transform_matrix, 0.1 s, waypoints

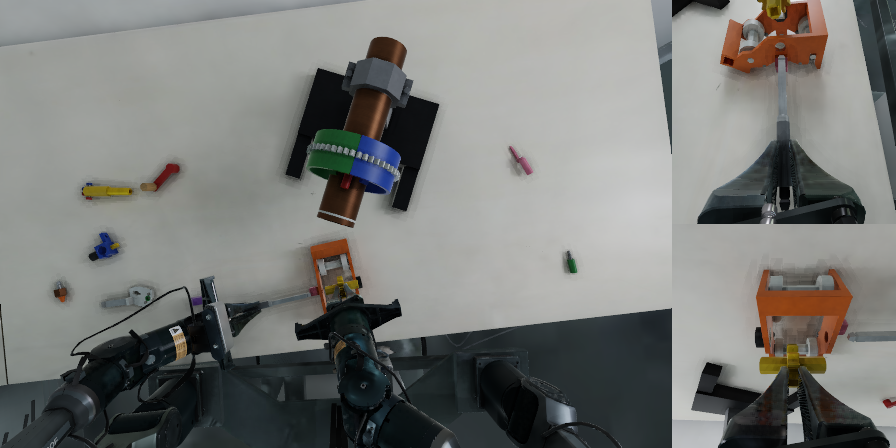R 188 -17 99, 42 9 -90, -18 98 1, 10. L 160 155 49, 17 -69 -70, -98 -18 -6, 11. Camera 296 -17 696, 2 1 -100, -5 -100 -1
right matrix: -0.889 -0.179 0.421 0.188 -0.157 0.984 0.088 -0.017 -0.430 0.012 -0.903 0.099; gripper: 0.010
left matrix: 0.084 -0.983 0.166 0.160 -0.699 -0.177 -0.693 0.155 0.710 -0.058 -0.702 0.049; gripper: 0.011

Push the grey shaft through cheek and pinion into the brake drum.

right matrix: -0.889 -0.179 0.422 0.186 -0.145 0.983 0.111 -0.012 -0.434 0.037 -0.900 0.098; gripper: 0.000
left matrix: 0.089 -0.982 0.165 0.160 -0.699 -0.180 -0.692 0.155 0.709 -0.054 -0.703 0.048; gripper: 0.000
